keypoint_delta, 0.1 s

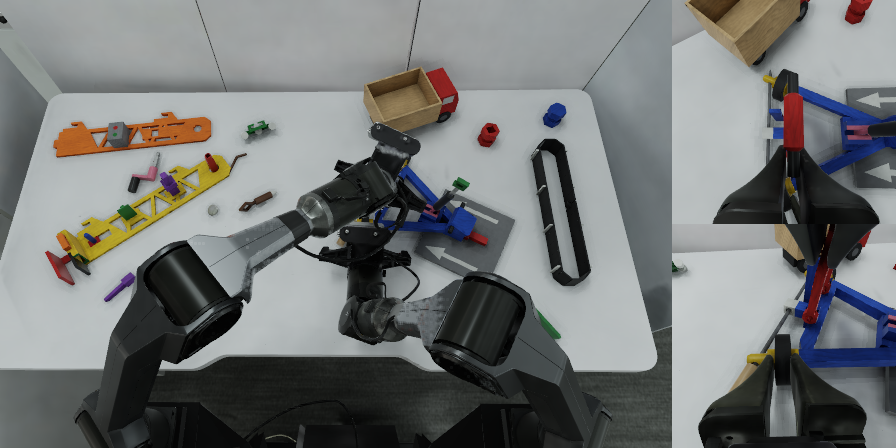R 39 806 339, 5 50 86, 100 1 -6, 14. L 74 733 393, 21 86 47, 88 5 -48, 8. Camera 847, -2 92 40, 100 2 0

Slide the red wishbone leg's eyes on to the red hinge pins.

R500500500514500499486500501 L486499508510498495524503488
